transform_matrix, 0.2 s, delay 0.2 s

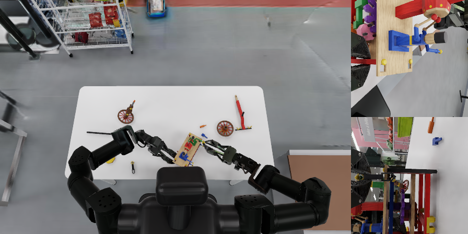R 362 -140 140, 50 83 -24, -86 50 -4, 8. L 284 17 62, -43 -75 -50, -87 49 0, 8. Camera 29 1 1346, 37 1 -93, 1 -100 -1
right matrix: -0.089 -0.862 0.498 0.362 -0.225 0.505 0.833 -0.140 -0.970 -0.038 -0.239 0.140; gripper: 0.008
left matrix: -0.244 -0.869 -0.430 0.284 -0.434 0.495 -0.753 0.017 0.867 0.003 -0.497 0.062; gripper: 0.008

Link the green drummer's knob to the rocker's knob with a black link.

right matrix: -0.030 -0.863 0.504 0.360 -0.113 0.504 0.856 -0.139 -0.993 -0.032 -0.113 0.136; gripper: 0.000
left matrix: -0.244 -0.870 -0.429 0.284 -0.434 0.493 -0.754 0.017 0.867 0.002 -0.498 0.062; gripper: 0.000
